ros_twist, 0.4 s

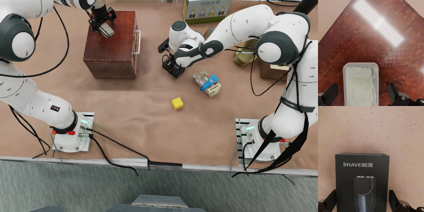R 397 -42 30, 0 -2 -100, 76 -65 1, 88. L 508 356 219, -1 0 -100, 67 -74 -1, 88. Camera -248 27 1080, 34 2 -94, 4 -100 0

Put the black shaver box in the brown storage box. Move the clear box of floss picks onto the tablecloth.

right_twist: {linear: {x: 0.001, y: 0.000, z: -0.001}, angular: {x: 0.00, y: 0.00, z: 0.00}}
right_gripper: {position: 0.088}
left_twist: {linear: {x: 0.001, y: 0.000, z: 0.001}, angular: {x: 0.00, y: 0.00, z: 0.00}}
left_gripper: {position: 0.088}
